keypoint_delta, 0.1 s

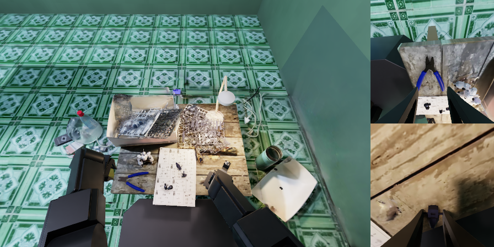R 133 786 122, 0 100 -1, 86 -1 -51, 26. L -307 709 167, 24 97 -2, 9 -1 100, 40. Base. Camera 798, 0 86 50, 100 0 0

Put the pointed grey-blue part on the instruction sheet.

R499497501526500484480500511 L500500500501500505500500496
